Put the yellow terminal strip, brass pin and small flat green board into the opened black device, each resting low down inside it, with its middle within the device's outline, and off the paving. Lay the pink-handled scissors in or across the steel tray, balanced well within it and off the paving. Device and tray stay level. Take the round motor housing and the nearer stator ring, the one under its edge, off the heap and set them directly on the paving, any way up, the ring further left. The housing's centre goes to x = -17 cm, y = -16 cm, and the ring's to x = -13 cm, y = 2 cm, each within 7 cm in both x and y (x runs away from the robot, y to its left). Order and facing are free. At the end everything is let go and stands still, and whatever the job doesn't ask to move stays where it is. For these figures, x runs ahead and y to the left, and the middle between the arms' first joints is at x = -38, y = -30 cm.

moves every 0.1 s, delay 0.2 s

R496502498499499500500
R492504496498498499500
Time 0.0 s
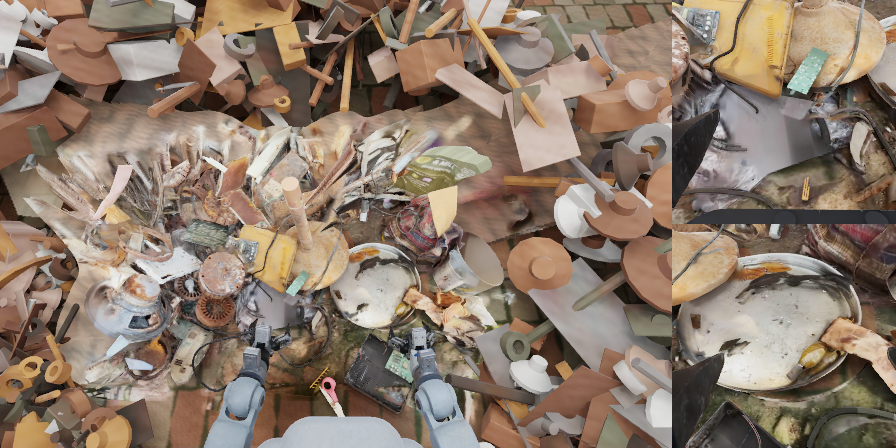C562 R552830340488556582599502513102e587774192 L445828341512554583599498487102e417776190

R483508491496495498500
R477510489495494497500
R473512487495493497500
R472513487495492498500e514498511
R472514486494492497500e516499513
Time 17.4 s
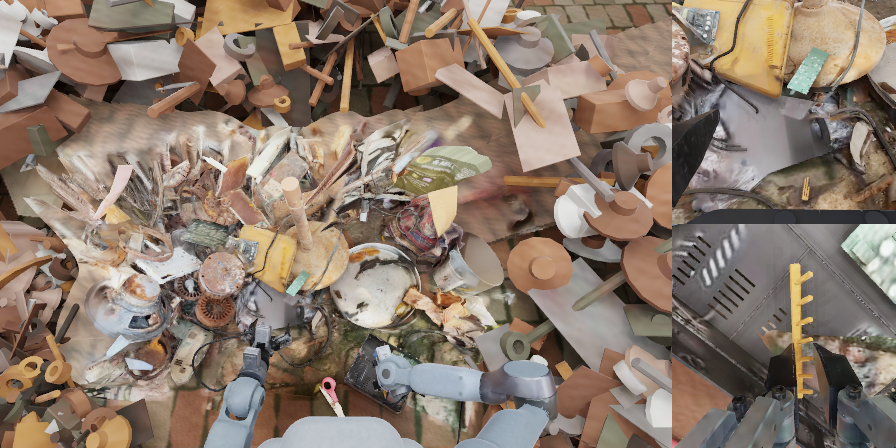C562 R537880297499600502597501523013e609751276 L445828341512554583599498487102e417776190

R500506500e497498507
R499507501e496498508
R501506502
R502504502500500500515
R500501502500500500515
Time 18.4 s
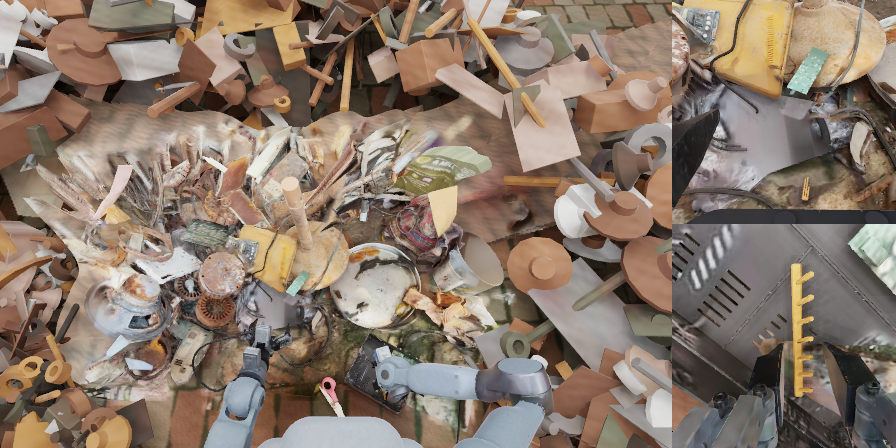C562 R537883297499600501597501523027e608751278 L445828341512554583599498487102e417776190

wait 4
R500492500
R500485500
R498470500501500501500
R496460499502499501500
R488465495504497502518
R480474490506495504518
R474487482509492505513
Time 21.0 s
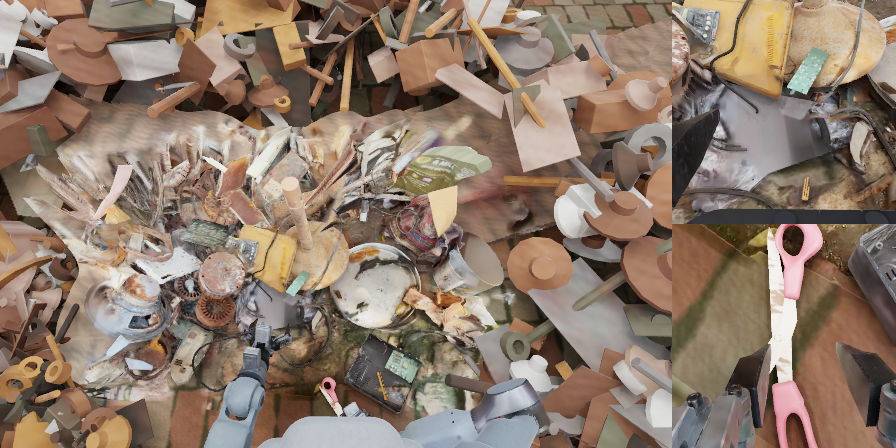C562 R504867275471587539583503556044e604762269 L445828341512554583599498487102e417776190

R494500495503498501500
R495502493502498501500
R496501495
R499501497
hold
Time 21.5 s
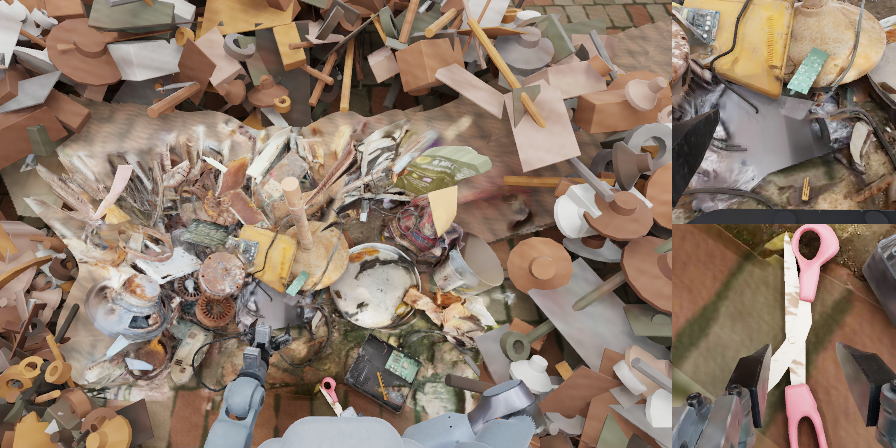C562 R502867273468586541581503558044e603763268 L445828341512554583599498487102e417776190

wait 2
R499503501499500499500
R497506504498500498500
R494511509496500497500
R492516514495500496500
R492519517498500497500
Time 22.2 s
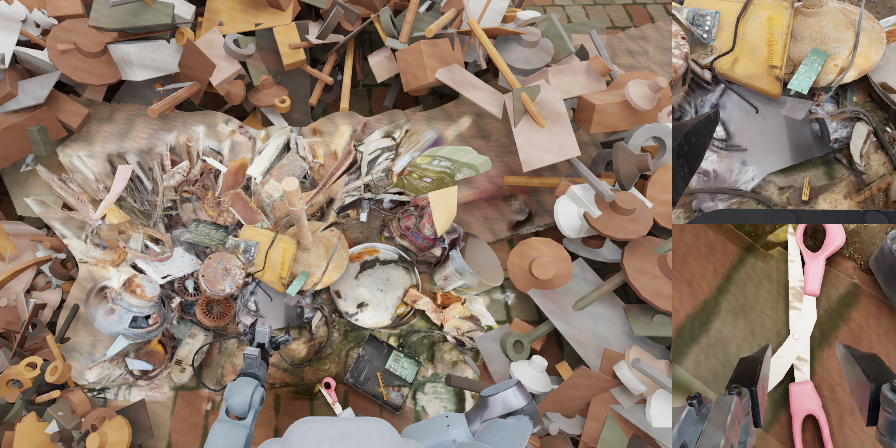C562 R501870272471588537581503558044e601764269 L445828341512554583599498487102e417776190

R493518515
R497515508
R498513505
R497511504
R498510504
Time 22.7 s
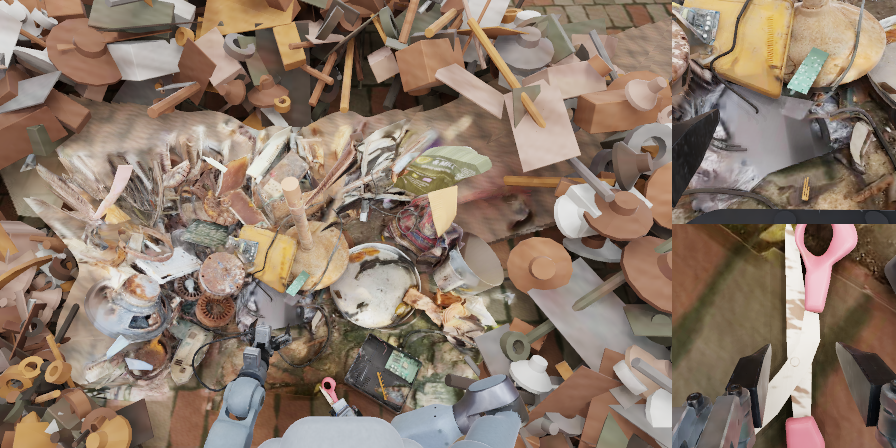C562 R498878278473589536581502558044e595767271 L445828341512554583599498487102e417776190

R497508503e498504495
R498507502e498504495
R498504501
R498504502
R497506502
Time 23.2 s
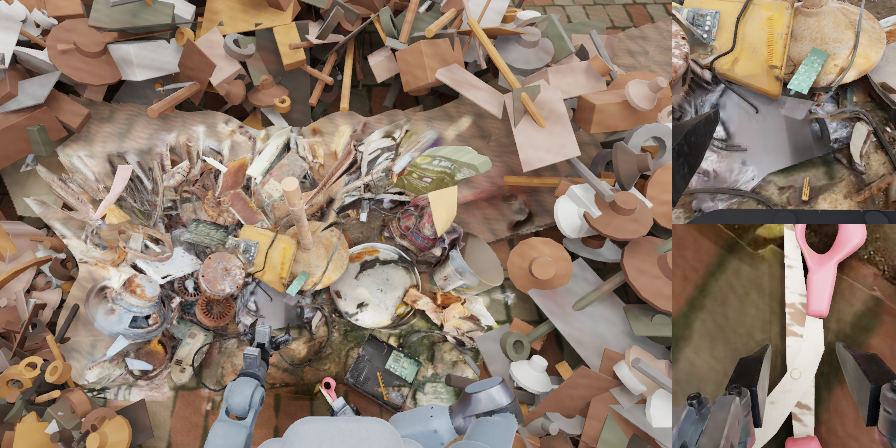C562 R497882279473590536582501558044e594769270 L445828341512554583599498487102e417776190

R498506502
R499503501499500500460
R499500500499500500460
R499499501500500500466
R499499501500500500472
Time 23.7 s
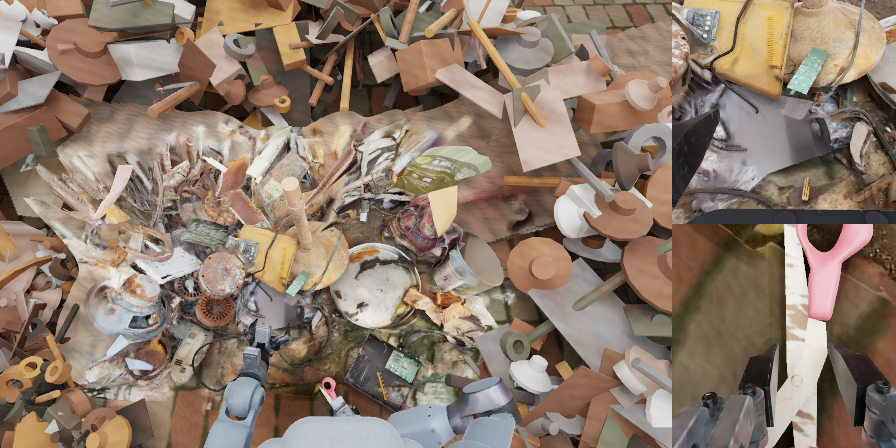C562 R497884280473590535581502558028e593769271 L445828341512554583599498487102e417776190

R499499501500500500473
R499499501500500500473
hold
hold
hold
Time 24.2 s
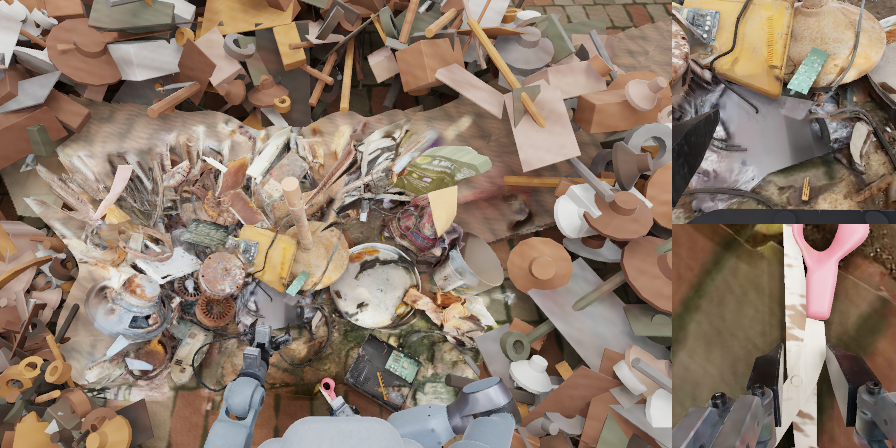C562 R497883280473590535581502558027e593769271 L445828341512554583599498487102e417776190

hold
R500496501
R501492501
R501481504
R502473505
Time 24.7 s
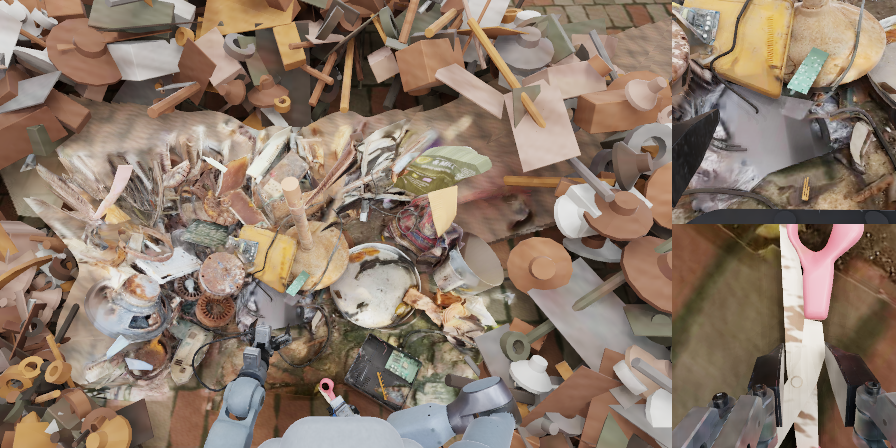C562 R496882280473590535581502558026e594768271 L445828341512554583599498487102e417776190

R502466511501501501490
R503464514500502501490
R505469520500504501490e515489498
R505474525501505501490e513491497
R509483528500507501490
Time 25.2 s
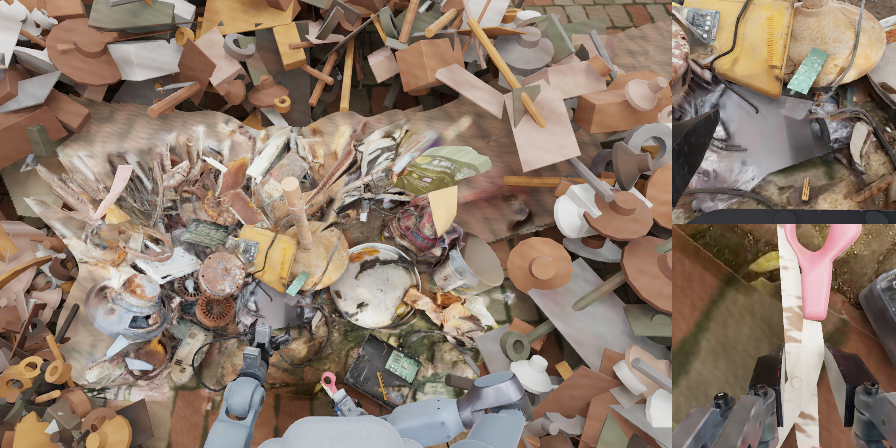C562 R498867286474590536583502556026e599763273 L445828341512554583599498487102e417776190

R509489530500506501490
R510494535501506500490
R511498535500506500490
R512501536500507500490
R514501538501507499490e503499498
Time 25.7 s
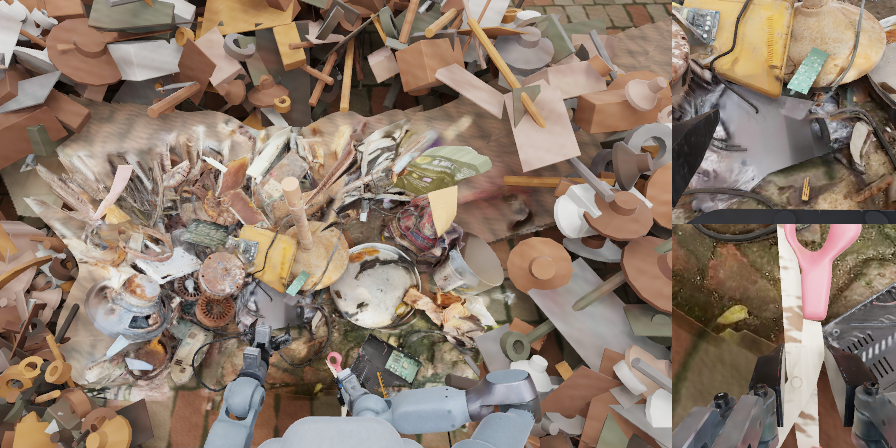C562 R502862300477590537588503547026e603760274 L445828341512554583599498487102e417776190

R513501536501506500490e502500497
R513501534500507500490
R514502534500507499490
R512500538501506500490
R512500537500506500490
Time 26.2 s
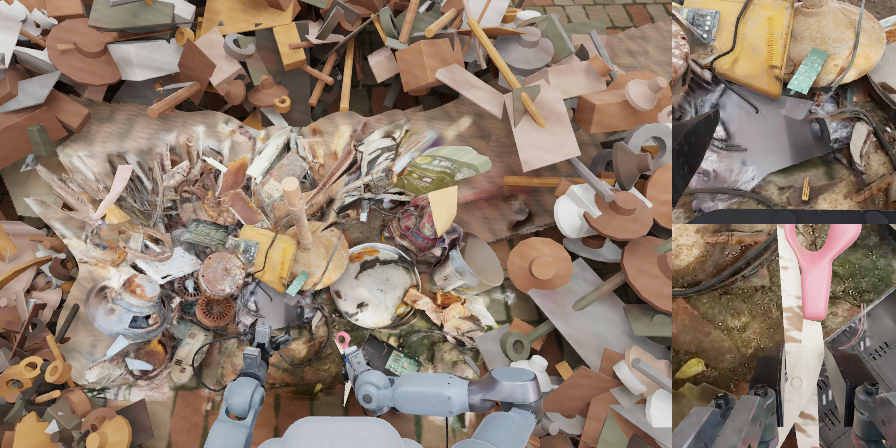C562 R508862318482590540593502536026e603758275 L445828341512554583599498487102e417776190

R513501536500507500490
R512500537501507500490e496503501
R512500536501506500490e495504501
R512501535500507500490
R513502534500507500490
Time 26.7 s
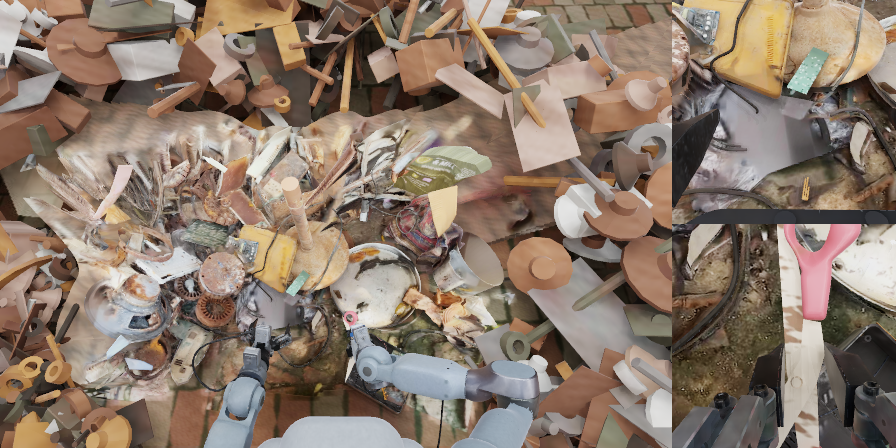C562 R513862335486589542596502526026e601758278 L445828341512554583599498487102e417776190

R513500537500506500490
R513501536500506500490
R513500537501507500490
R513501536500507499490
R514501536500507499490
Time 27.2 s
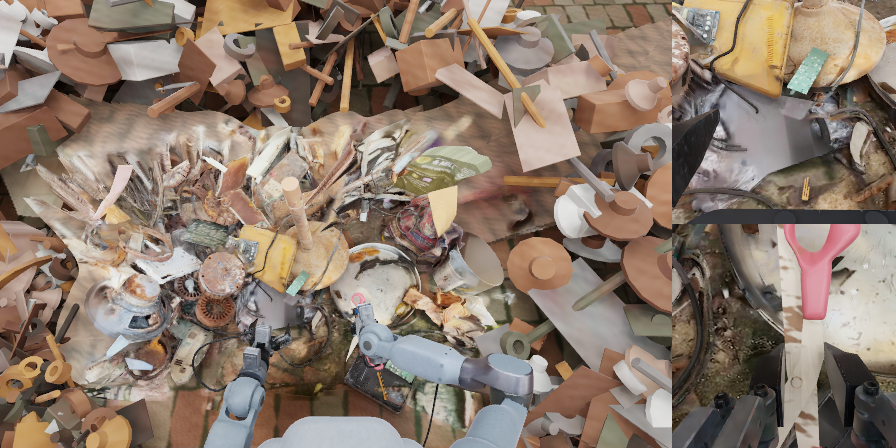C562 R517862352490590543599503516026e598758281 L445828341512554583599498487102e417776190

R513500537501507500490
R514500536500507500490
R514500536500506500490
R514499538501506500490
R515501537500507499490
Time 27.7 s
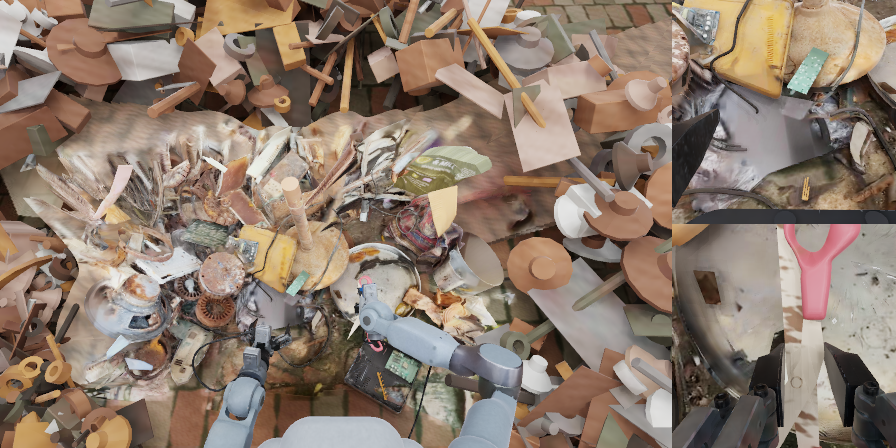C562 R522862369495590544600503505026e591757286 L445828341512554583599498487102e417776190

R514501536500507500490
R514500536500507500490
R517500536500507499490
R515500536500507500490
R513504531501506500490
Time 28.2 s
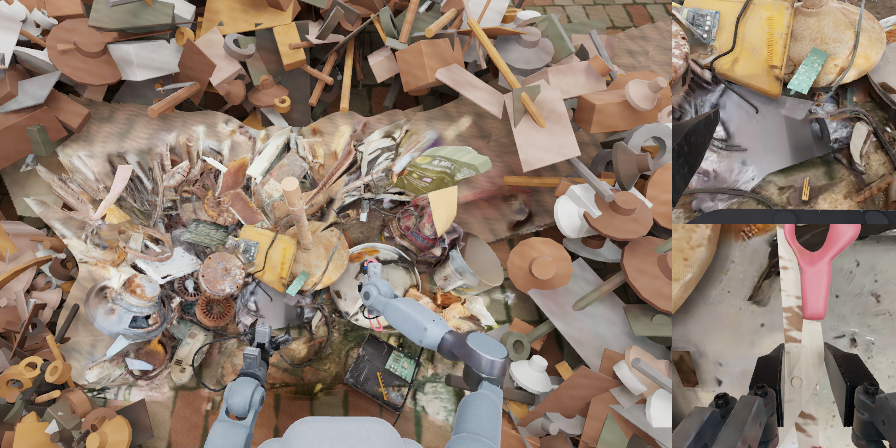C562 R527863386500590544600503494026e583756292 L445828341512554583599498487102e417776190

R514508526501506499490
R510517515500504499490
R507521509
R507518503
R507516499
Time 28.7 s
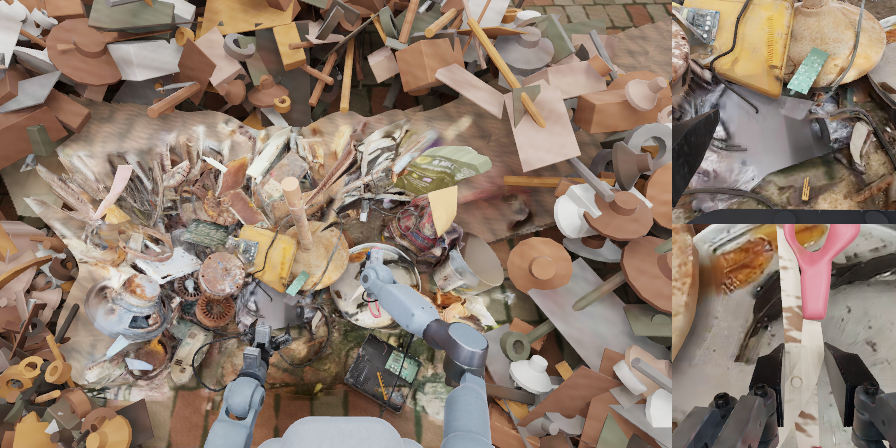C562 R530867397502590544599503487026e572756297 L445828341512554583599498487102e417776190

R505515499
R503514499
R503512499
R503510499
R503508499
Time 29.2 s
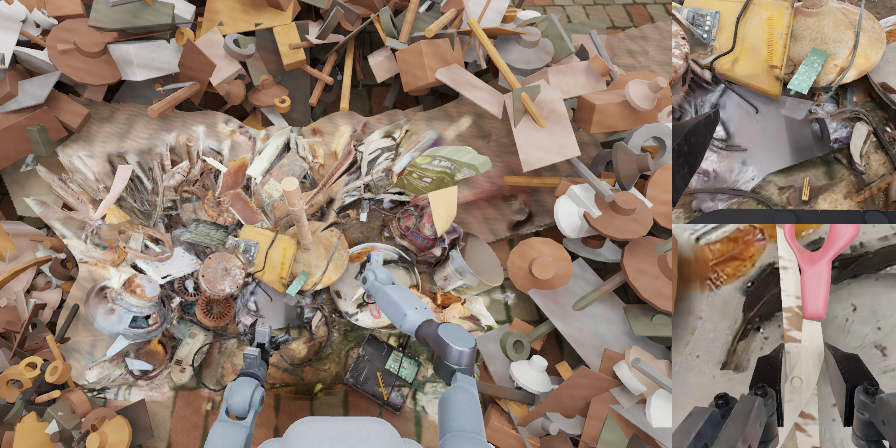C562 R531873397503590544599503487026e567758297 L445828341512554583599498487102e417776190

R503508499
R503508499
R503509498
R502506498500500500521
R503504499500500500521e499497503
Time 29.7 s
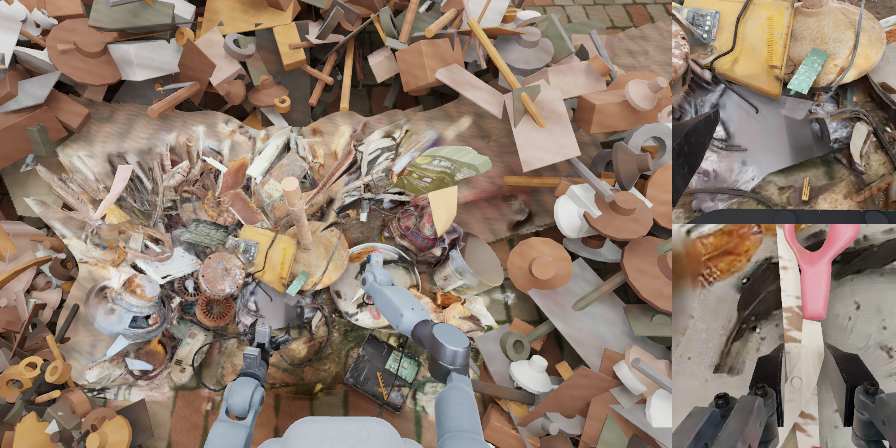C562 R531876397503590544599503487026e564758297 L445828341512554583599498487102e417776190

R503502500500500500518e500497503
R505501501500500498506
R503500501
hold
R502501499
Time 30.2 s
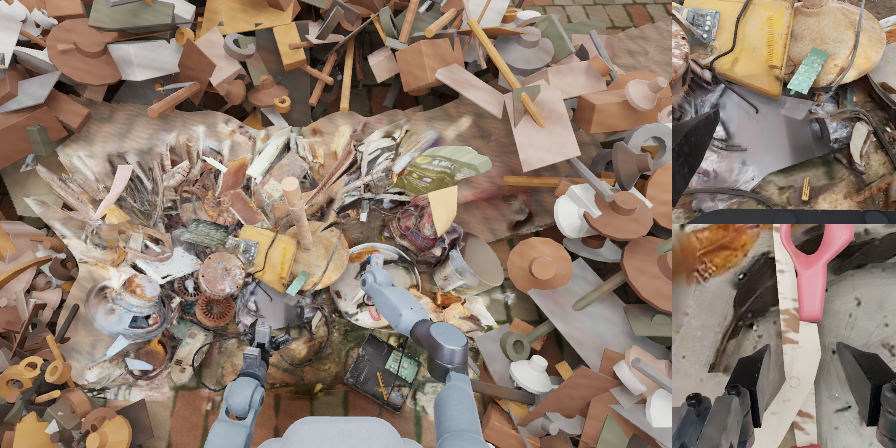C562 R531877397503590544599503487045e564758298 L445828341512554583599498487102e417776190

R502501499
hold
hold
hold
R500496499
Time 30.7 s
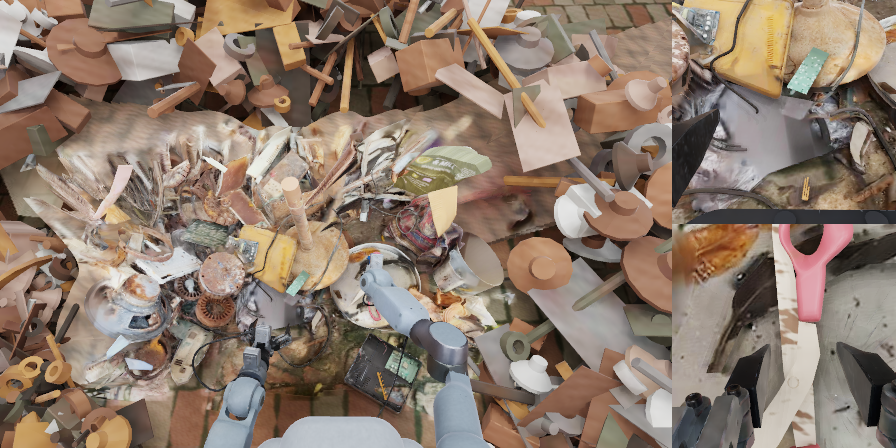C562 R531877397504590544599502487045e565758298 L445828341512554583599498487102e417776190

R500491499
R499478497
R497468495
R496459491
R494455486
R494455484501498502500
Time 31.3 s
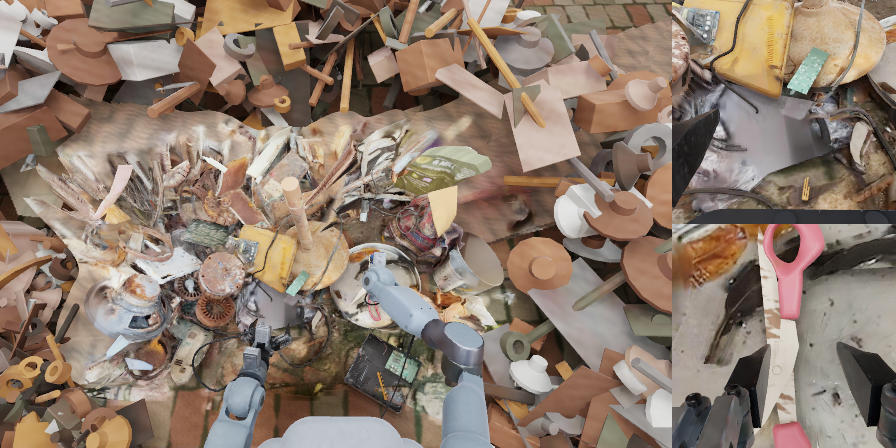C562 R534867394506590543599501485045e576755296 L445828341512554583599498487102e417776190

R494456484501498502500
R494467488
R494476493
R495488497
R497494500
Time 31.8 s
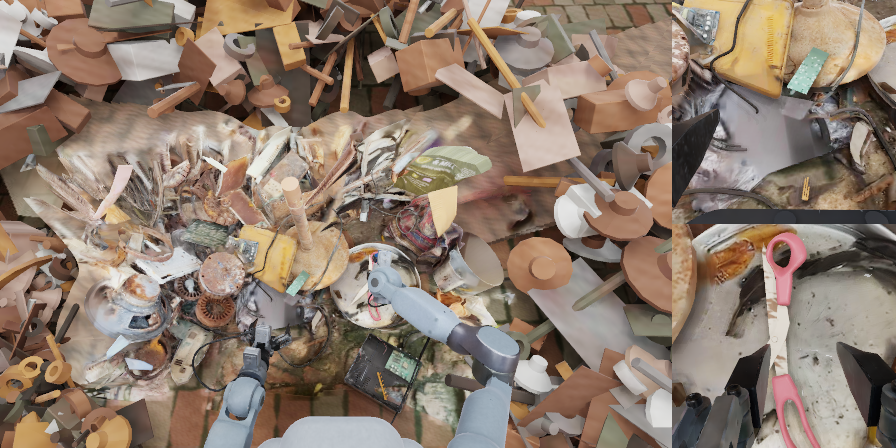C562 R535850387504590544599502486045e590751293 L445828341512554583599498487102e417776190

R498498500
R499498500
hold
R499498501
R499499501
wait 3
L500505499498501501460
L501510498496501501460
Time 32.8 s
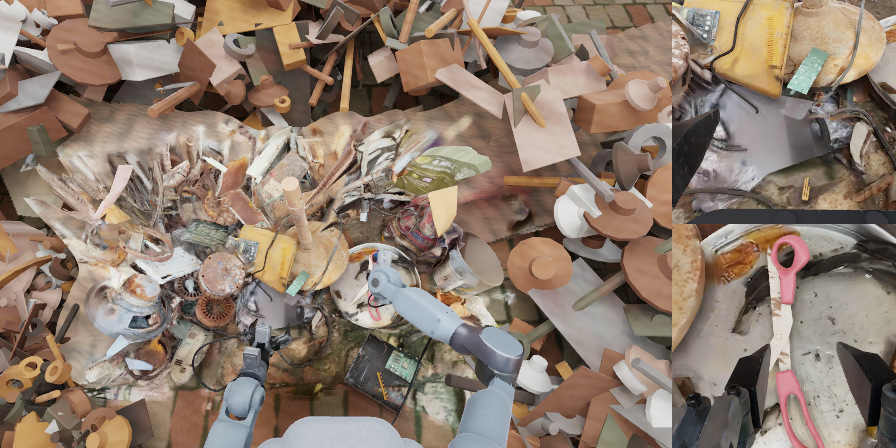C562 R534848387504590544599502487045e591750293 L445828341512554583599498487102e417776191

L503520497491503502460
L504528496487504503460e484504523
L503531497486505504462e480504529
L504533497486506505474
L504534496486505505489
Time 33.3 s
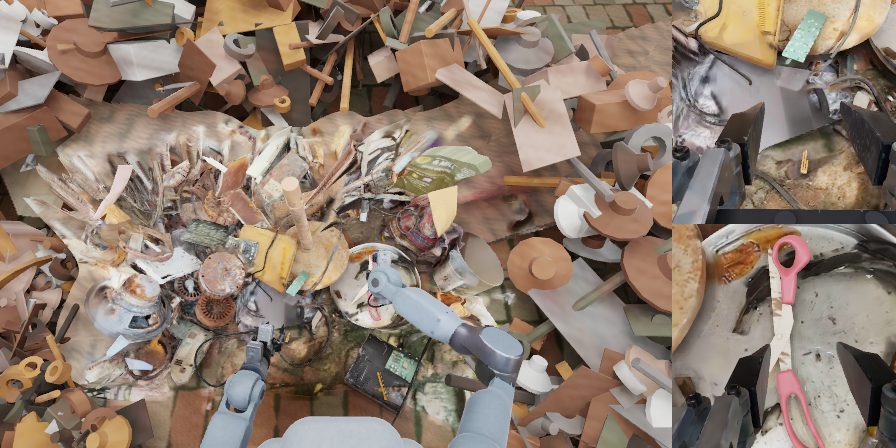C562 R534848387504590544599503487045e591750293 L446839338514569571598499482034e410776200

L503534496485505505500
L501534495486507506500e443473571
L502530497488507505500
L501523498491505504500
L501518499493503503500e488488537
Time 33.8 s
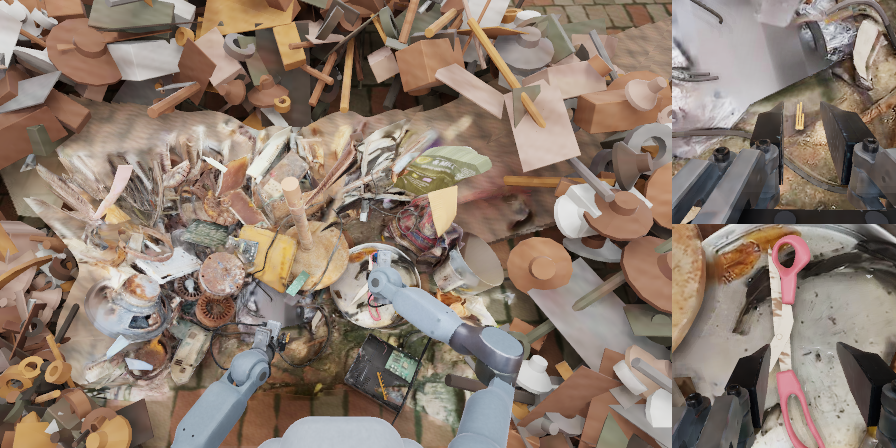C562 R534848387504590544599503487045e591750293 L448856335515585550596499473023e390770224

L500516498493502503500e490488534
L499513499494502503500
L499510500496502503500
L499509500497502502500
L499507499497501501500e495491518
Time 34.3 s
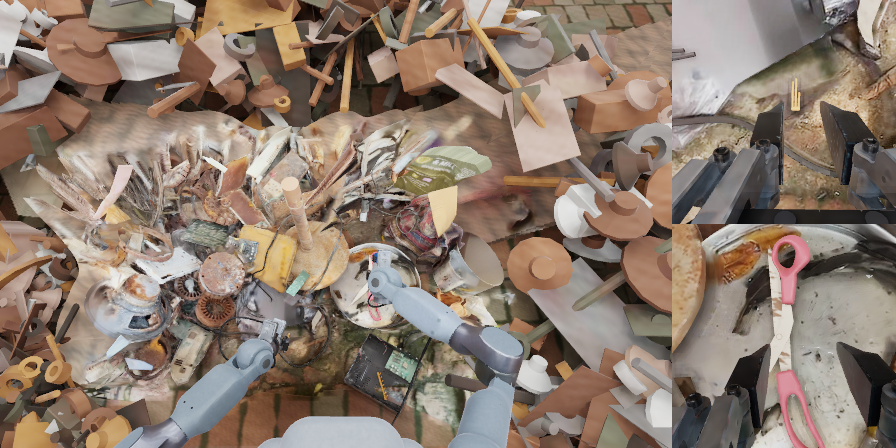C562 R534848387504590544599503487045e591750293 L449863335513591540595499470023e385765239

L499507499497501501500e495491518
L498507501497502502500
L499508500497501502500
L500506500
L500503499e496492512
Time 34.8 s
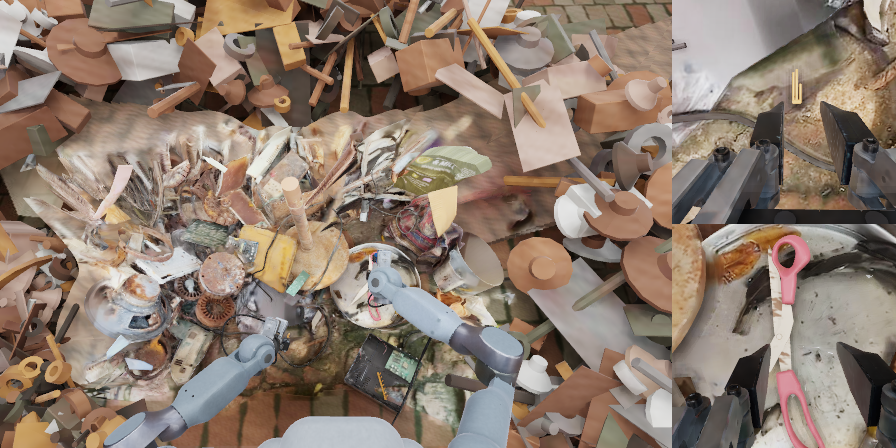C562 R534848387504590544599503487045e591750293 L449866334512593535595499468023e384763246

Le495491510
L498499502
hold
hold
hold
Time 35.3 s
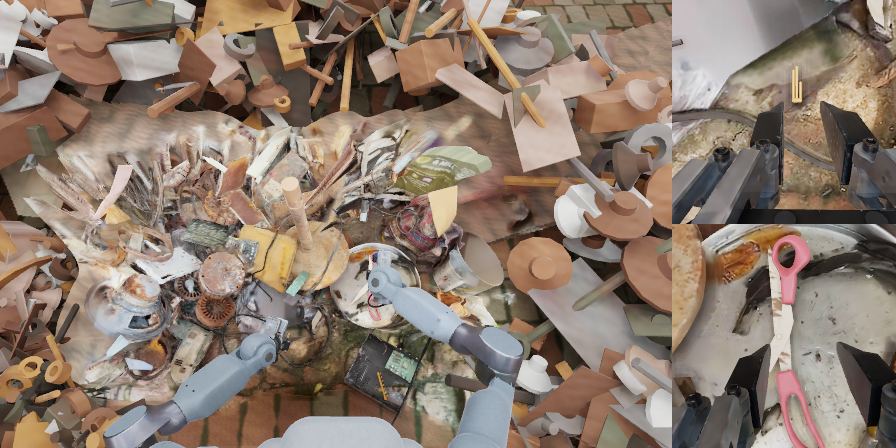C562 R534848387504590544599503487045e591750293 L449867334512593534595500468023e383761249

hold
L500504500
L500507502
L501515503e502496515
L501520505e504496519
L499523506
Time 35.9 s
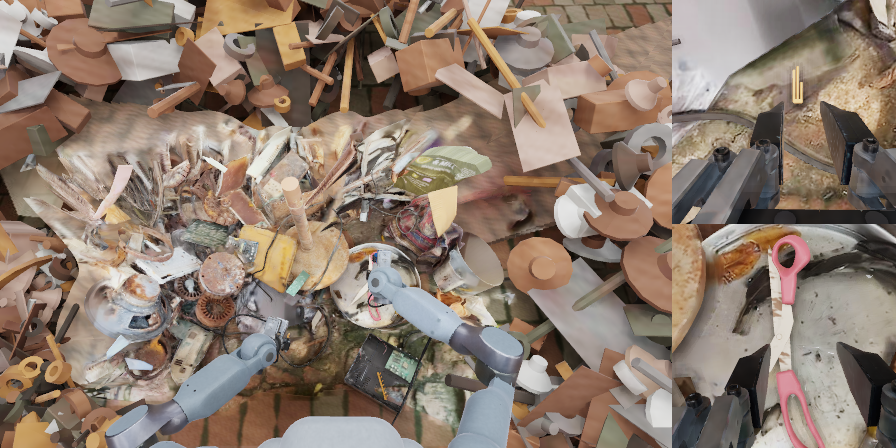C562 R534848387504590544599503487045e591750293 L450870335512593534595499468023e384762250

L500521506
L501515504
L500512504e503496516
L501510505e502493518
L499509505
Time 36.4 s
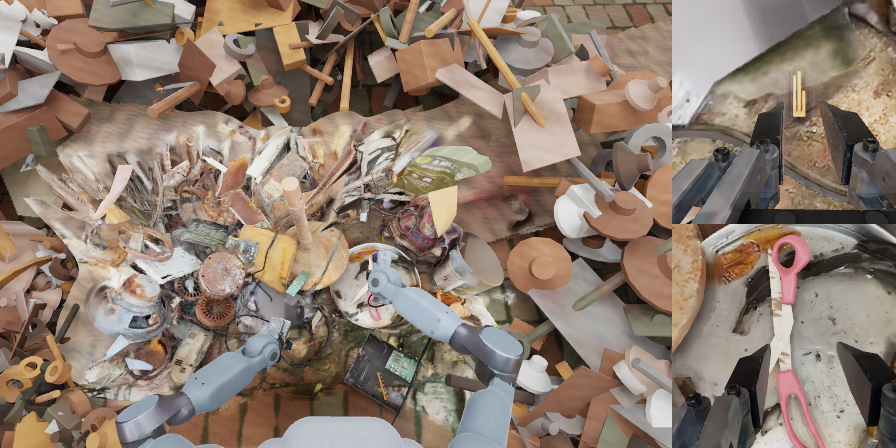C562 R534848387504590544599503487045e591750293 L450879336512593534595499468023e387762256

L500508503
L501507502
L501506503e503496511
L501507504e503495513
L500505504
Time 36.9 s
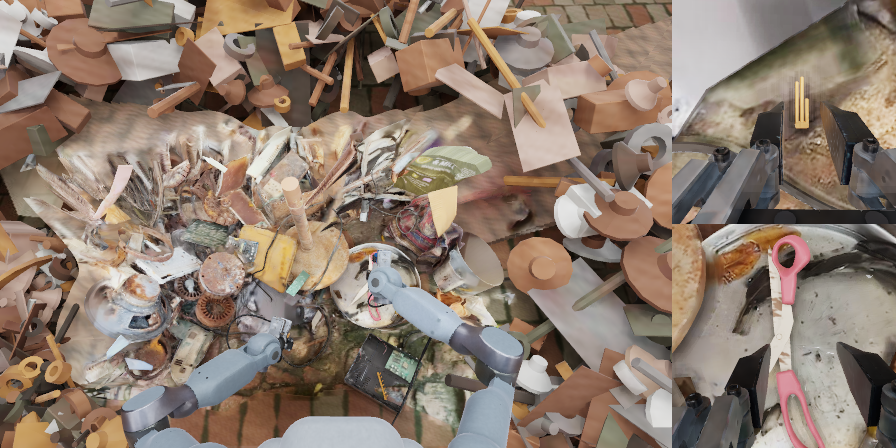C562 R534848387504590544599503487045e591750293 L450883338512593534595499468023e388761261

L500502501499500500476
L501500500499500499476
L501499501500500499486
L500500501500500500492
L500500501500500500492
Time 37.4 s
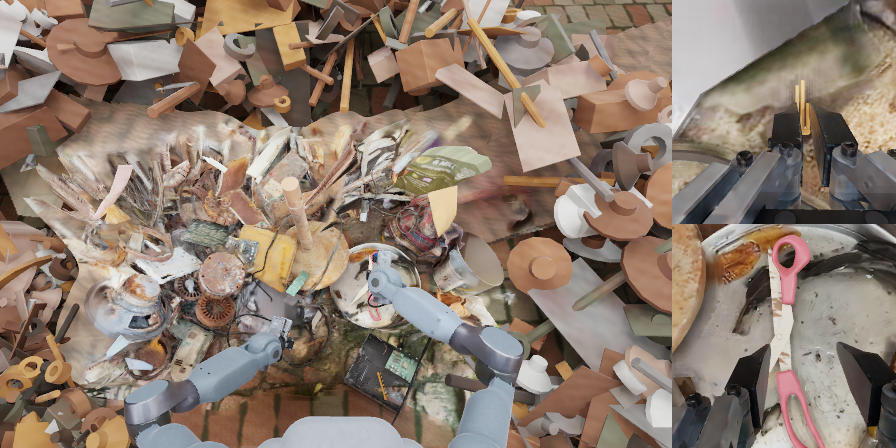C562 R534848387504590544599503487045e591750293 L451884338512593533595499468008e388761263

L500500501500500500492
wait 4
L501495500
L501490499
L503477499
L504467500
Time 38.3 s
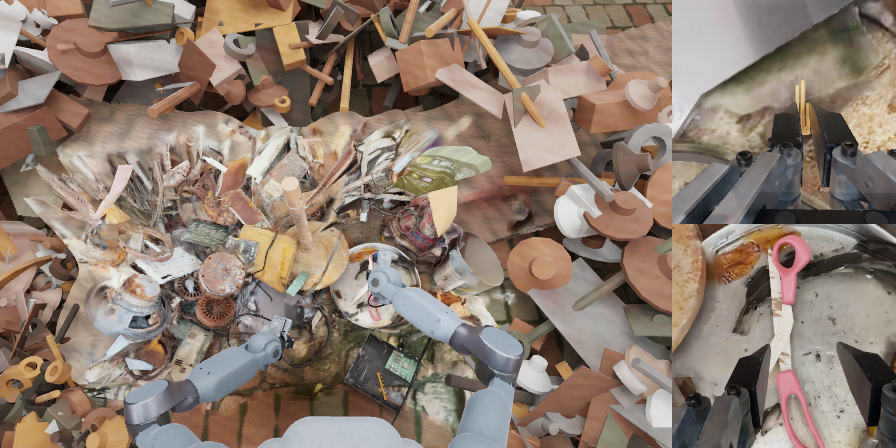C562 R534848387504590544599503487045e591750293 L451883338512594533595499468008e387759264

L510462499501502499492e487481506
L514463497e488480509
L521475493501504500492
L528486489500504500492
L533496484499504500492
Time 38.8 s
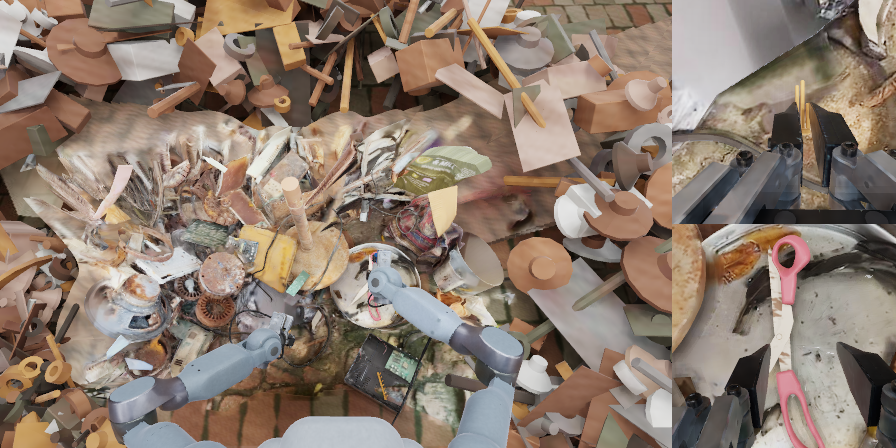C562 R534848387504590544599503487045e591750293 L455867337513593534594499466008e384754265

L535499483500503500492
L535501481500503500492e513505513
L535502481499503499492e514503516
L533500485500504500492
L533500485500503500492
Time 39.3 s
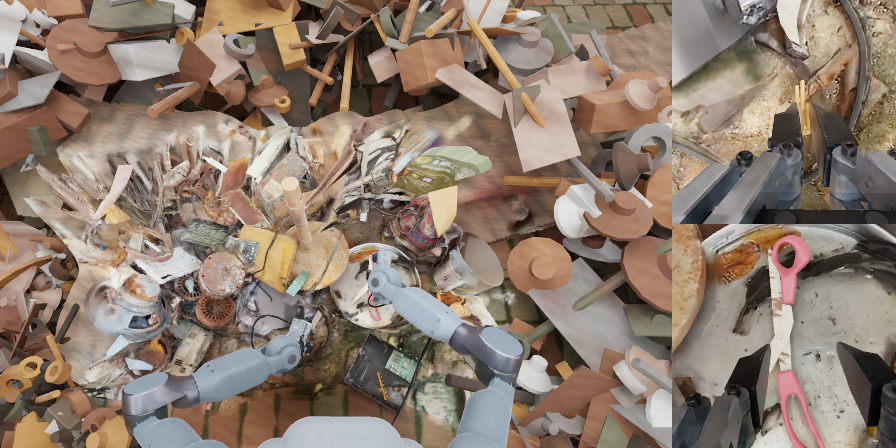C562 R534848387504590544599503487045e591750293 L472866330515593532592499461008e389757269

L535500483500503500492
L534501482500503500492e519508511
L534501482500503500492e520506513
L533501485500504500492
L533501485500503500492
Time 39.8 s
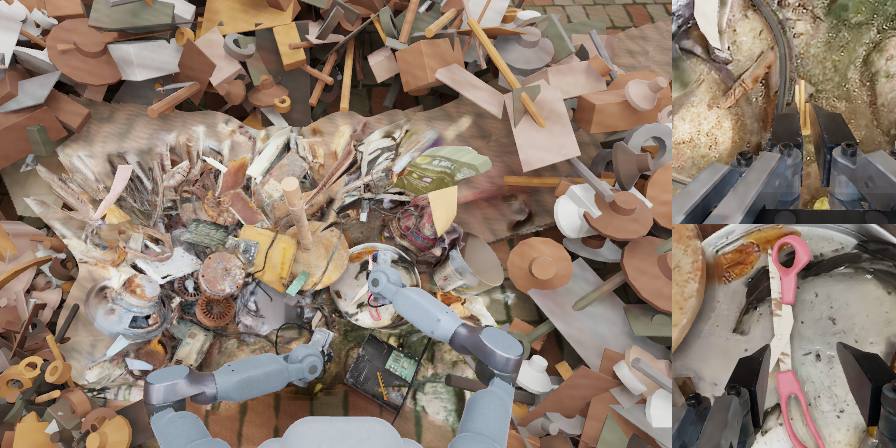C562 R534848387504590544599503487045e591750293 L488867323516593532590500457008e398762274

L531501485500502500492
L533502482499503500492
L532502483499503500492e525507510
L532502483499503500492e526505511
L531502486500503501492
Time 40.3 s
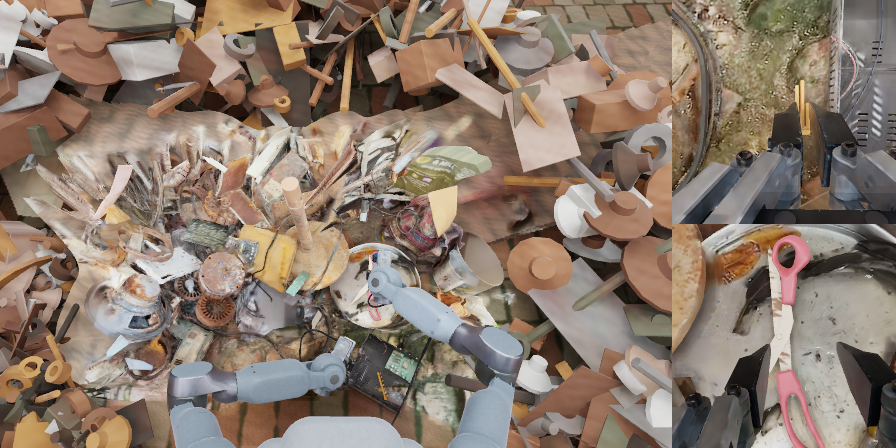C562 R534848387504590544599503487045e591750293 L506867316518593531588499452008e410767278

L531502486501503501492
L531502485
L531503483500502500492
L532502483499503500492e528505504
L531502484499503500492e528504505
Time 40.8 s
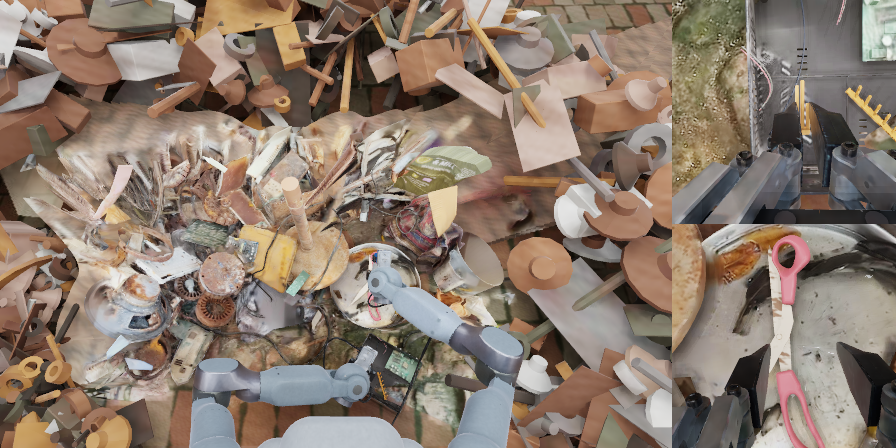C562 R534848387504590544599503487045e591750293 L523867310519593531585499448008e423771281

L531501487500503500492
L530502487500502501492
L531503484500502501492
L527507485500503501492
L521511488
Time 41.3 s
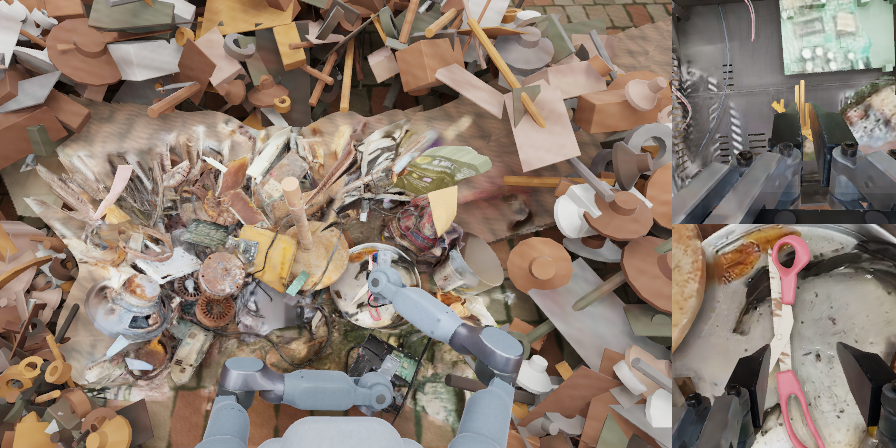C562 R534848387504590544599503487045e591750293 L540867303521593529583499444008e437774282

L510520493
L504523496
L497520498
L498515499
L500514498
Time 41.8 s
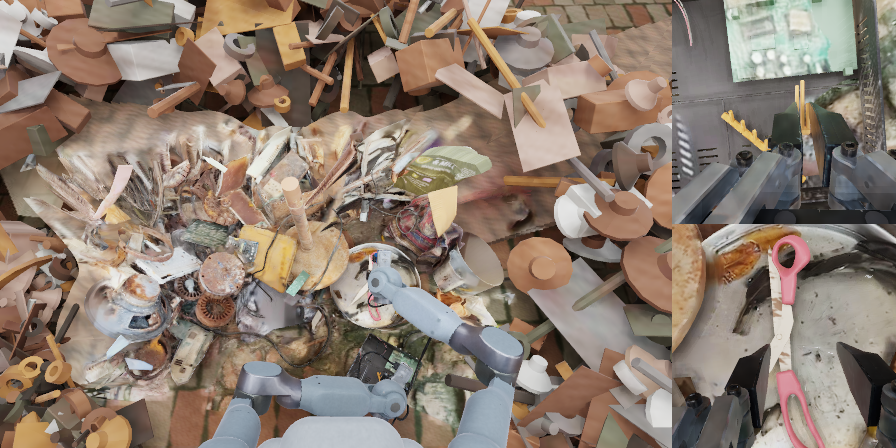C562 R534848387504590544599503487045e591750293 L546874301521593529582500442008e445776280

L499513498
L499511498
L499509499
L499507499
L499507498
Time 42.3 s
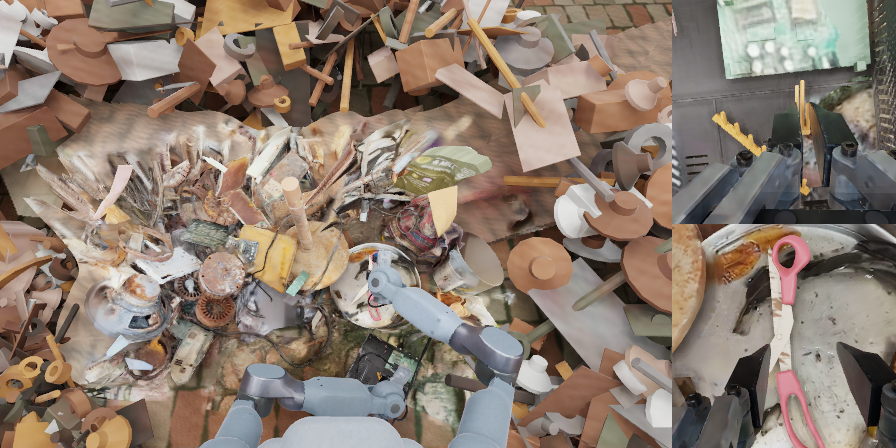C562 R534848387504590544599503487045e591750293 L546879301521593529582500442008e447777278

L500507498
L500508498
L499505498500500500515
L499502498500500500515
L500501498500500500513
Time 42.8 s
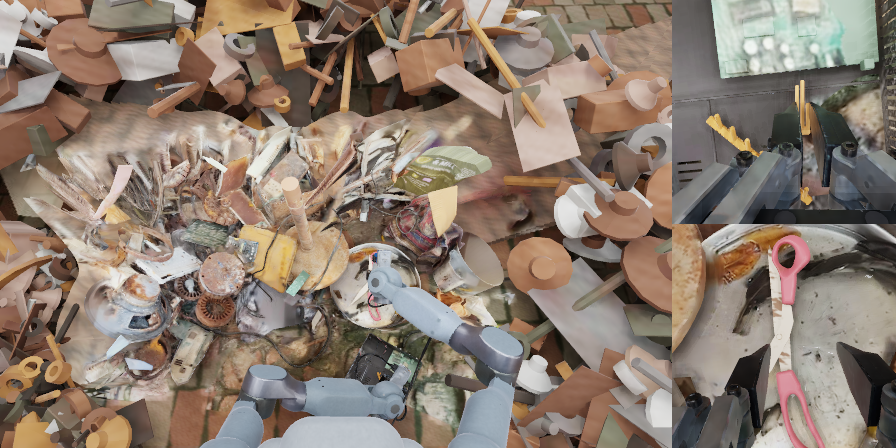C562 R534848387504590544599503487045e591750293 L546882301521593529582500442009e448777278

L500501498
L500501498
hold
hold
hold
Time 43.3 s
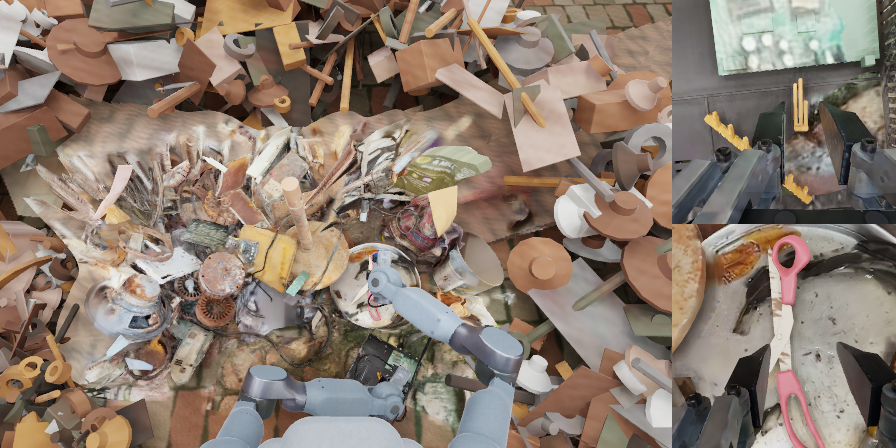C562 R534848387504590544599503487045e591750293 L546882300521593529582500442022e447777278

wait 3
L500492500
L500485500
L500470502
L498460504
L494463510500501498527
L489472514500501498527
L478485521501500499520
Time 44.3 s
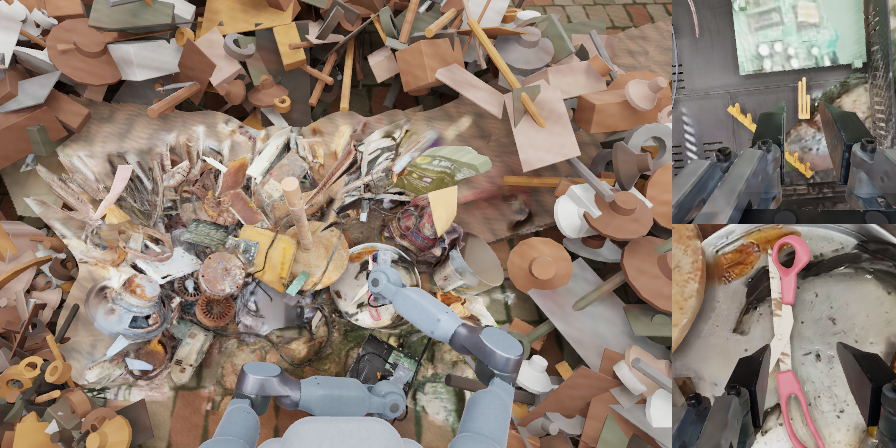C562 R534848387504590544599503487045e591750293 L544870301521593529581500442029e442775280

L476490523501500499505
L473494524
L474494525
L474494524501501499500
L473494525e475480515
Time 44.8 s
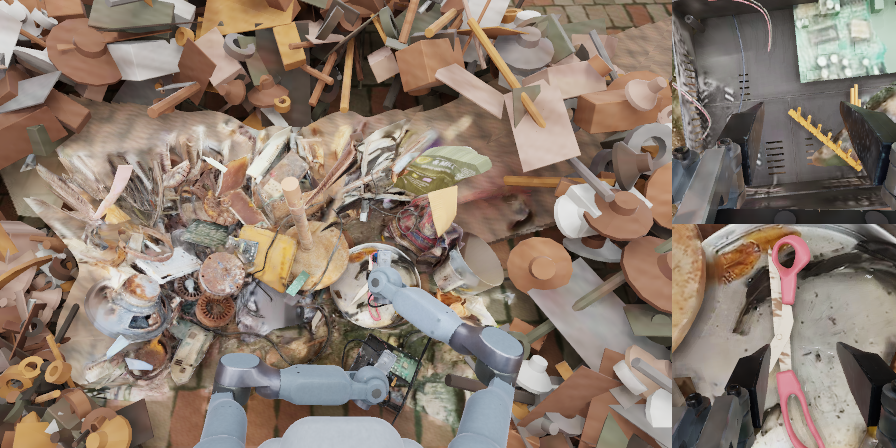C562 R534848387504590544599503487045e591750293 L531866311522593530581500442049e430770285

L473494525e476478515
L473494525502500499500
L473495523
L472496522
L473494524e480478511
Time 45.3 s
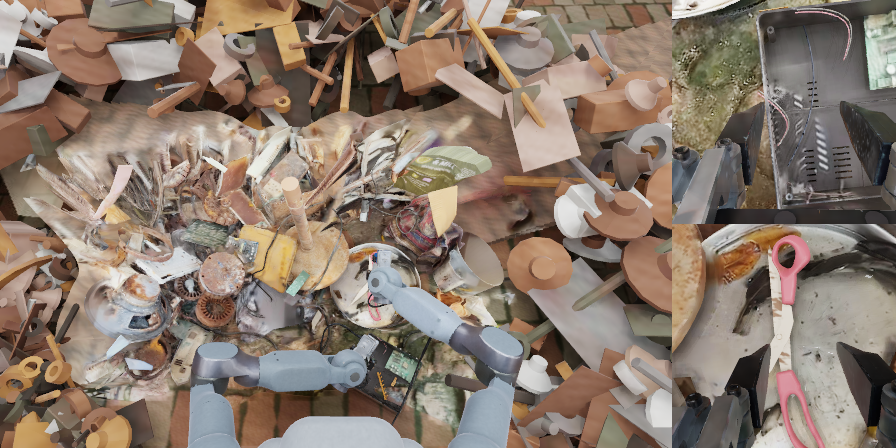C562 R534848387504590544599503487045e591750293 L517864322523592531581499442049e418761289

L472494525501501499500e480476511
L473494526
L471496525
L472496524501500500500
L470496525
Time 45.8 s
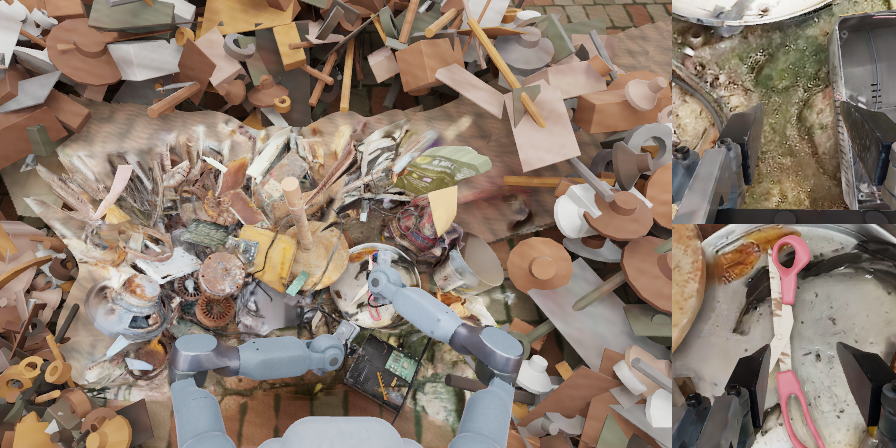C562 R534848387504590544599503487045e591750293 L504862332525592531580498440049e408752292

L471496524501500500500e485479505
L471495525e486478506
L470495526502500500500
L470496526
L471496524
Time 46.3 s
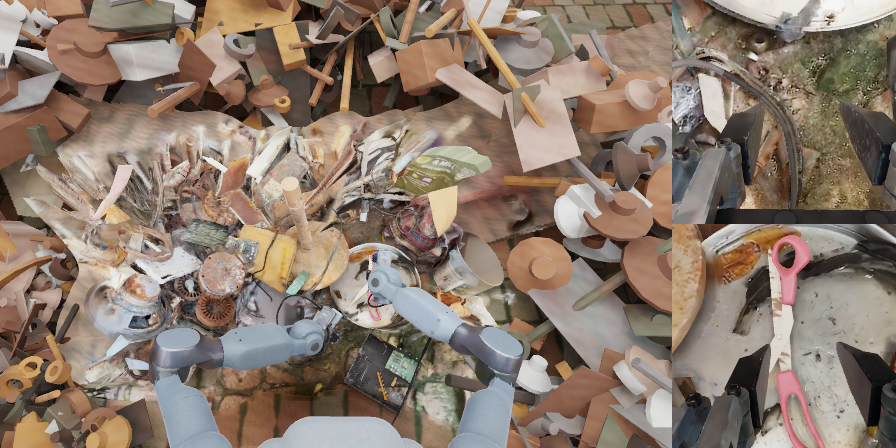C562 R534848387504590544599503487045e591750293 L490860344526591533580499440049e400744292

L471495525
L470495526501500500500
L469496525e490482502
L469496525501499500500e492482503
L470495526
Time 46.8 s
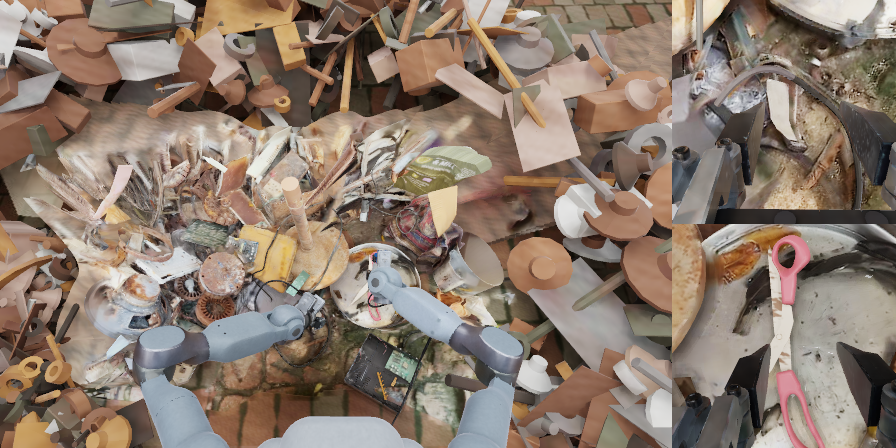C562 R534848387504590544599503487045e591750293 L476859354527590533580499440049e394738292

L470496526502500500500
L469496526
L470496524
L473495522
L480496516501500500500
